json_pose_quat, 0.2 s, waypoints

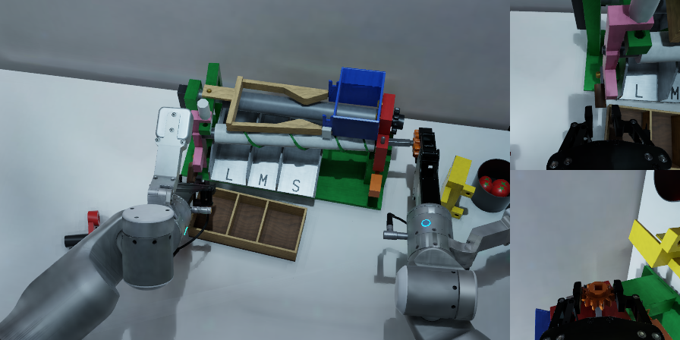R 679 -168 133, 96 4 -29, -29 -7 -95, 38. L 604 162 75, 71 2 -70, 7 -100 5, 23. Camera 103 -15 1043, 48 8 -87, 15 -99 0
{"right": {"position": [0.679, -0.168, 0.133], "rotation": [0.416, -0.596, 0.540, -0.425], "gripper": 0.038}, "left": {"position": [0.604, 0.162, 0.075], "rotation": [0.008, 0.921, 0.044, 0.387], "gripper": 0.023}}

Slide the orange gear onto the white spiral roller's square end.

{"right": {"position": [0.678, -0.164, 0.134], "rotation": [0.413, -0.598, 0.543, -0.421], "gripper": 0.000}}
